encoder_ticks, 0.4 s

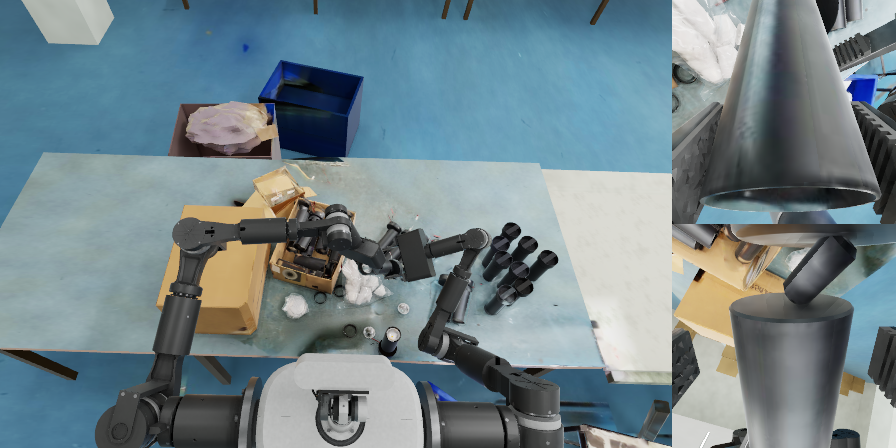R joints -60 100 109 -107 50 132 90, 480 -146 327, 0 80 -60, -91 -24 -33, 80. L joints -19 97 4 -78 -113 67 -52, 445 -87 376, -2 -37 -93, -51 -79 33, 52. Camera -99 28 1436, 55 -1 -84, 2 -100 3
1361,3181,3287,836,2613,3550,3072,80,1833,3151,2090,1166,758,2809,1460,52

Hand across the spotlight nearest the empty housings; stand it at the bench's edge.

1384,3164,3286,822,2652,3569,3117,80,1816,3134,2079,1140,753,2817,1439,11
